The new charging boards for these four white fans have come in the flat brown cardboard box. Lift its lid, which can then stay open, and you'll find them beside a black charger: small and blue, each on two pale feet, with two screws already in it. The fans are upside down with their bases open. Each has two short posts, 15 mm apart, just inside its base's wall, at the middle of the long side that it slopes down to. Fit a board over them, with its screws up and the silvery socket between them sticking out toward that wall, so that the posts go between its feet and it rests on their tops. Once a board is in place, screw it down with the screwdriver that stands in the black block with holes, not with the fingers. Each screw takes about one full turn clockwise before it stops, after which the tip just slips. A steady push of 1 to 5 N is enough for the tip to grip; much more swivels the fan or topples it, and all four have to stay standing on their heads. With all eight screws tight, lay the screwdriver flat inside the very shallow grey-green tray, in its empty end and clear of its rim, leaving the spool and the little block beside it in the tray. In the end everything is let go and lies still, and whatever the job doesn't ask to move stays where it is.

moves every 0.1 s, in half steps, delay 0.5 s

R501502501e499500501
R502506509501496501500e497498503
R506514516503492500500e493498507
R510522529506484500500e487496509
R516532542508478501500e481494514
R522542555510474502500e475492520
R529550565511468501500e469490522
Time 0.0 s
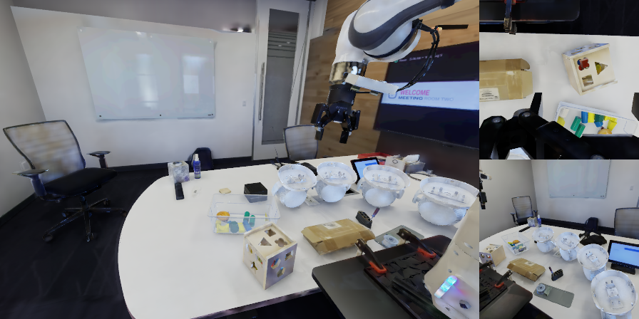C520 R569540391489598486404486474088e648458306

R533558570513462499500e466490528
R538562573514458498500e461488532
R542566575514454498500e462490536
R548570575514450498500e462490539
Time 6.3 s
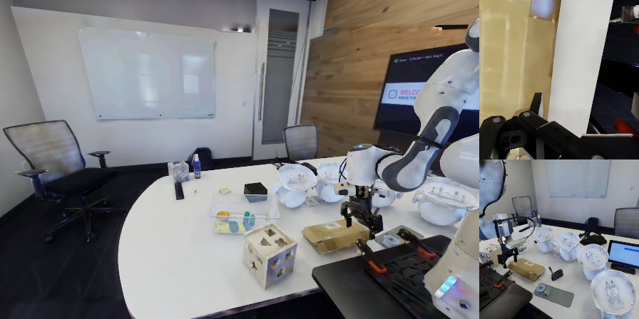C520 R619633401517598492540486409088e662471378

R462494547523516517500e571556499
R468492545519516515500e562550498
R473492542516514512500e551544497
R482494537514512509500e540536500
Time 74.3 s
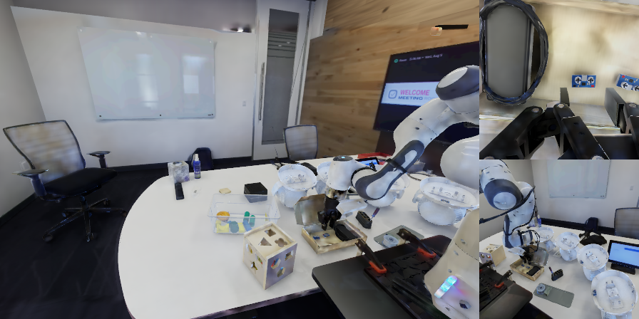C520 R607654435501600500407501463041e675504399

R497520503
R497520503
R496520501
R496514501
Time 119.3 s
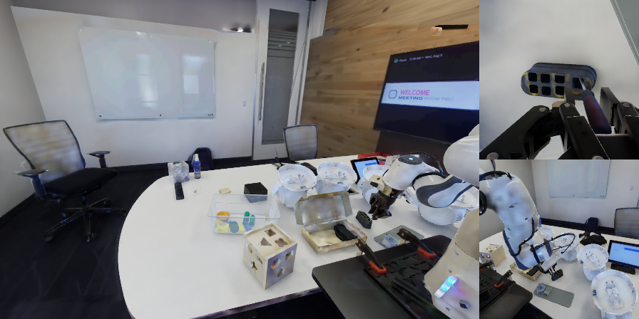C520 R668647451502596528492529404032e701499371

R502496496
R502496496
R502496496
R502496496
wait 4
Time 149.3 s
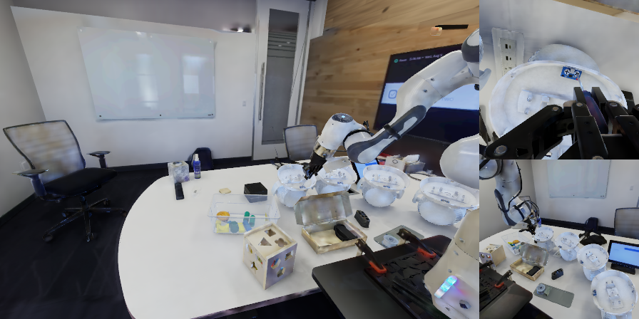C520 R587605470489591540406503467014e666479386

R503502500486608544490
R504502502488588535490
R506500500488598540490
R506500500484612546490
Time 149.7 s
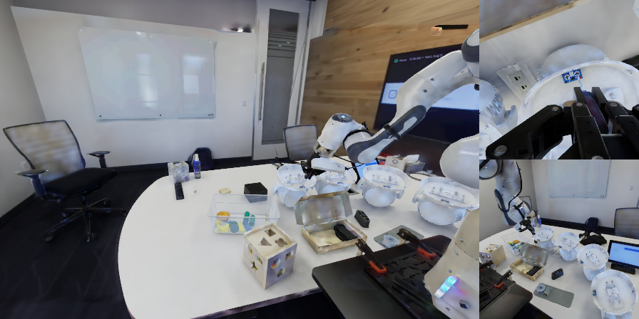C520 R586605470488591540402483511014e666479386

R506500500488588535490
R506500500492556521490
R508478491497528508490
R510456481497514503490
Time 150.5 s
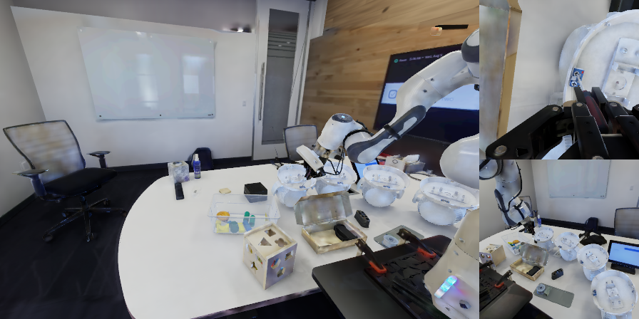C520 R586604470488591540458459581014e666479386

R529506488498484489490
R530508489498484489490
R526508490498488491490
R519504488504448475490
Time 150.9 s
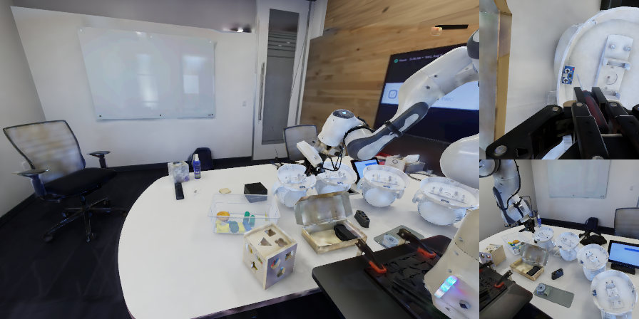C520 R587600471488590541460458581014e667478384

R513502488508410458490
R513500488513378446490
R513500488513370443490
R513500488508400455490
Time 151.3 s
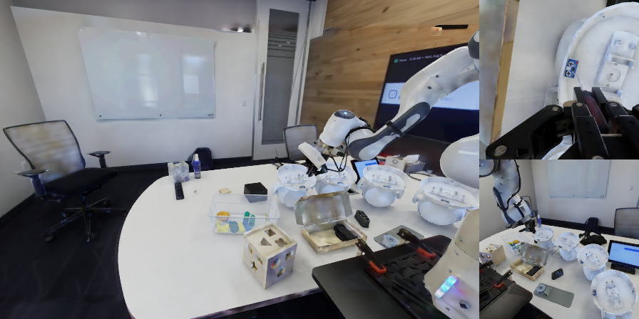C520 R589601471489591540454459579014e667478383

R511500488510396454490
R508500488512384450490
R508500488512372444490
R508500488510402457490
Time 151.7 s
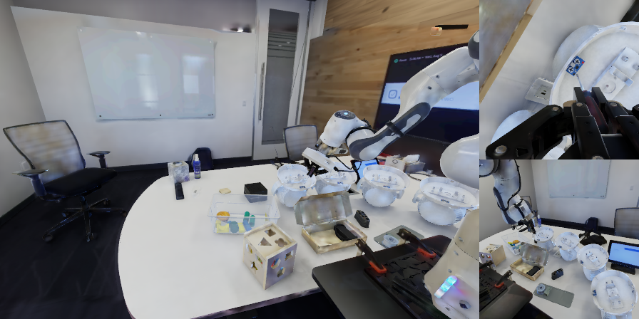C520 R590601471489591540420468550014e667478383

R508500488508398455490
R506498489512384450490
R506498489512372444490
R506498489510400457490
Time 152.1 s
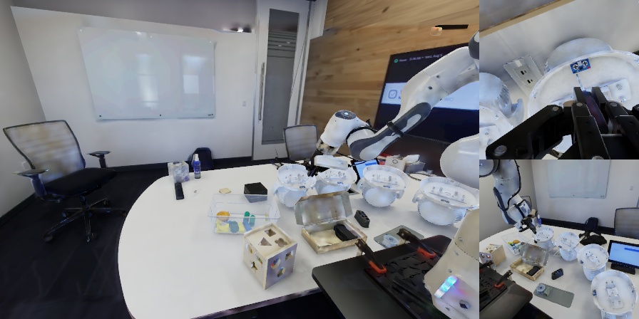C520 R590602471489591540401490497014e668478383

R506498489510394454490
R506498489510382448490
R505498490512370444490
R505498490508400455490
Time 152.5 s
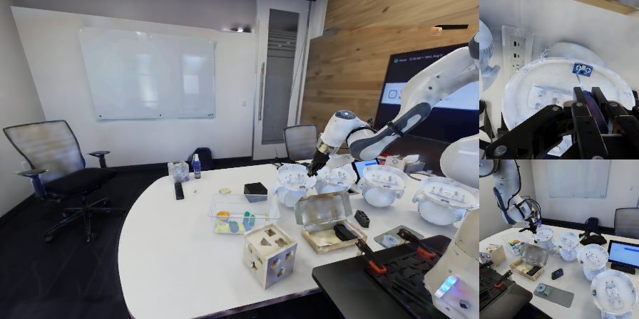C520 R590602471490591540417514446014e668478383

R508498491510394454490
R508496491512384447490
R508496491513372443490
R508496491508402455490
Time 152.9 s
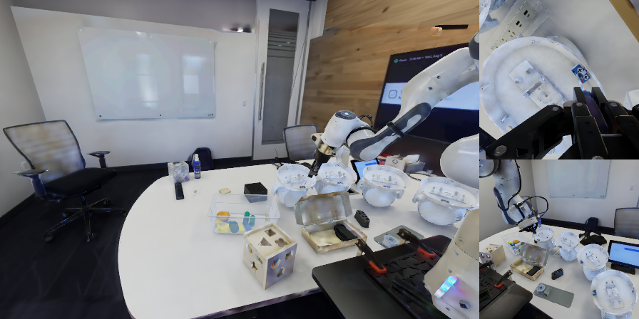C520 R590602471489591540471536411014e668478384

R509498492509398452490
R510500491512386447490
R508500491514370440490
R508498491514366440490
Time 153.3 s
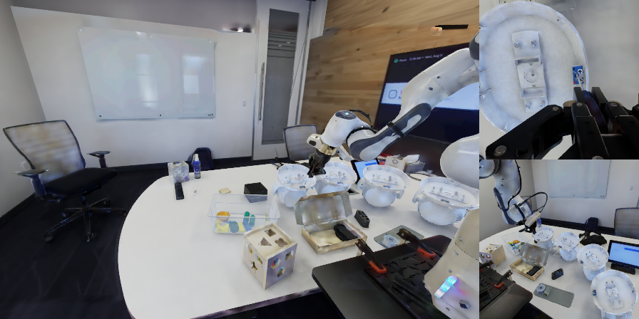C520 R590602471489591540523542412014e669479384

R508498491510400454490
R508498491509398452490
R509498489512386447490
R508498491514368440490
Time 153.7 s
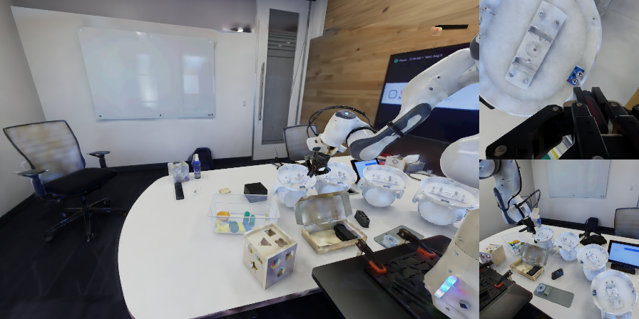C520 R590602471489591540574535443014e669479384

R509498489515360436490
R509500489514356434490
R509500489515354433490
R508500488510396451490
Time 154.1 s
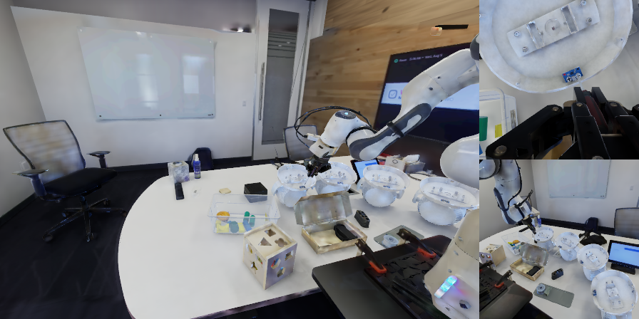C520 R590602471489591540599511503014e669479384

R508500488505436469490
R509500486501468483490
R509500486499484490490
R509500486498492494490
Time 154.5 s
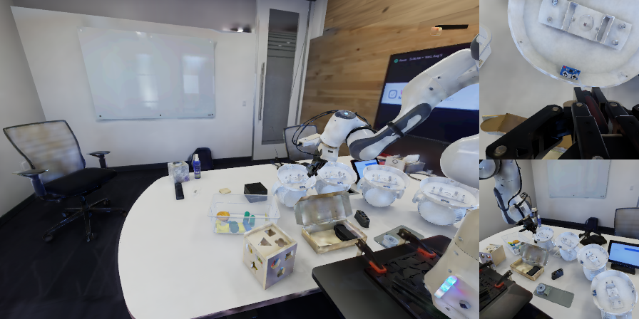C520 R590601471489591541579483559014e669479384

R509500486498494494490
R509500486497496497490
R508500488
R506502492
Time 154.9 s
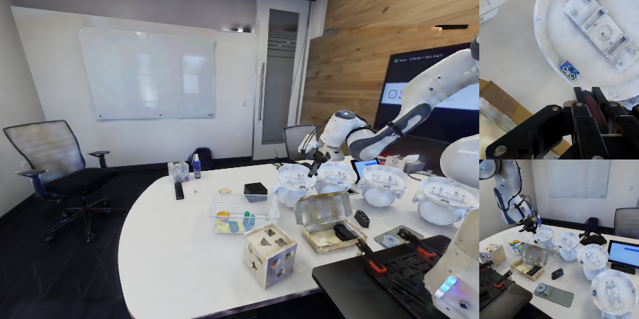C520 R590602471489591541552471580014e670479384

R503502495
hold
hold
hold
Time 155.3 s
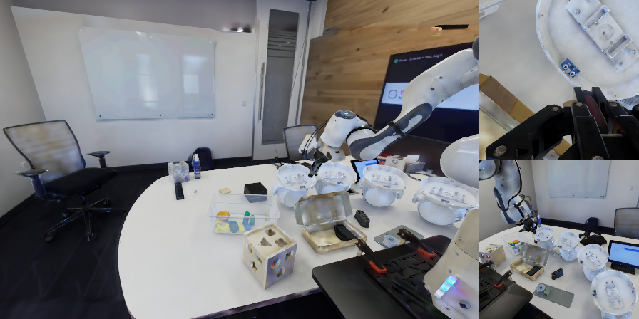C520 R591601471489591540549470582014e670479383

hold
hold
hold
R497504503e487496503
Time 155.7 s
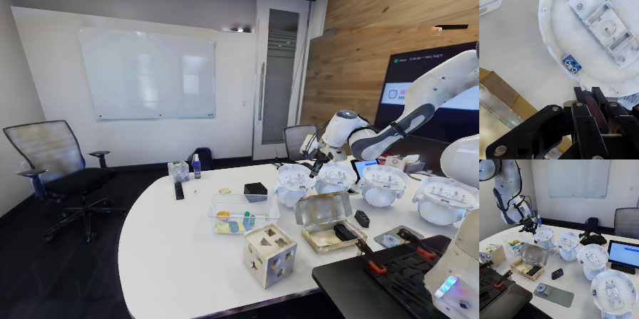C520 R591602470489591540549470582014e672480383

R494512505e475494508
R491514508e468494512
R492512509e470494511
R492502512
R494496514
R498494513
R498494513
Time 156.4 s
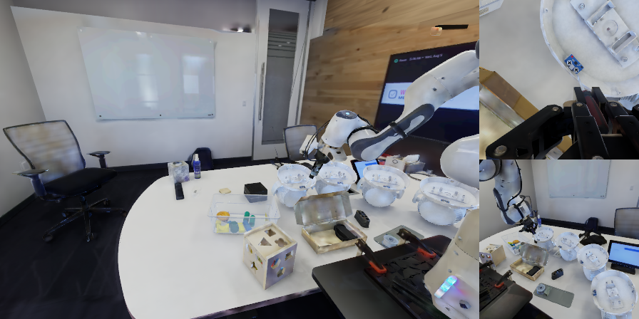C520 R591603469489592539549471582014e672480383

R498494510
R498494507
R499494501
R500496500
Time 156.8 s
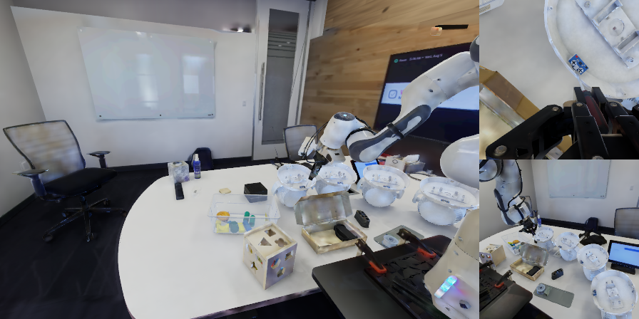C520 R590604469490592538548471583014e670480385

R500496500
hold
hold
hold
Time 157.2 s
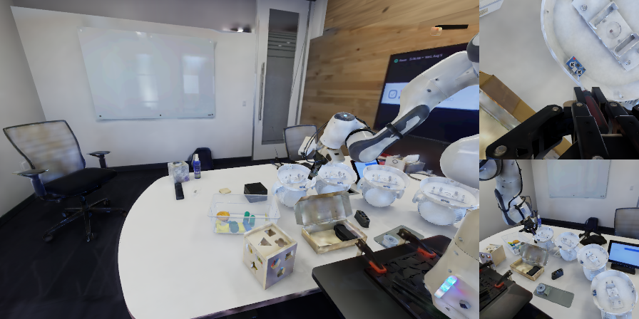C520 R590604470489591539548471583014e669480385

R502504496
R502504496
R502504496
R502504496
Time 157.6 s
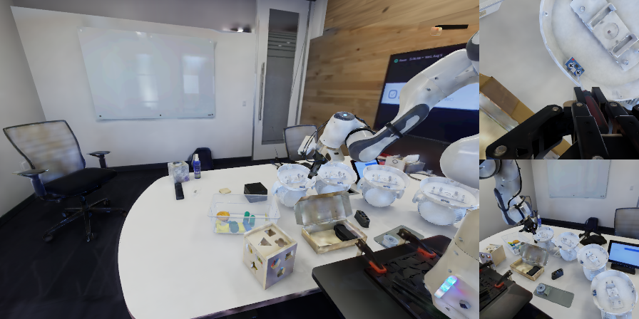C520 R590603471489591540549470582014e668479384

R502504496
R502504496
R500504497
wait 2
R501506501
R498510504
R498510504
R496508504
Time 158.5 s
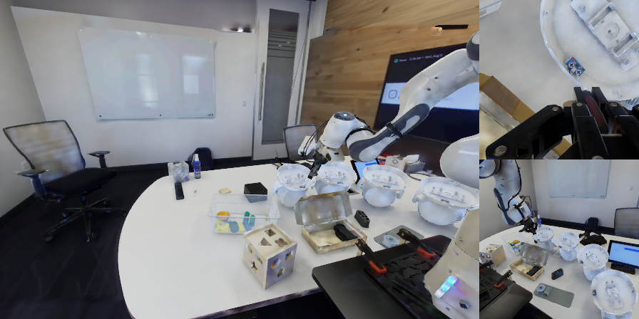C520 R590603470489591540549470582014e668479384

R496506504
R494504505
R495504507
R495502507
R498500507
R498500507
